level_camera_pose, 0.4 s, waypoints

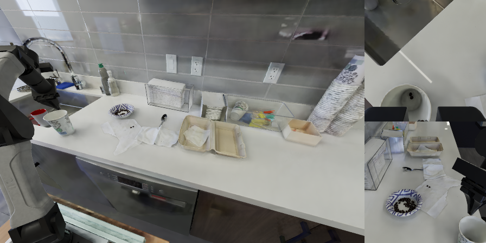R -561 328 515, -23 85 47, 88 -2 48, 5. Camera 482, 2 61 80, 100 -3 0
R360582379477585547588498548005

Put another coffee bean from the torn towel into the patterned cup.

R353582377474585547588500548000
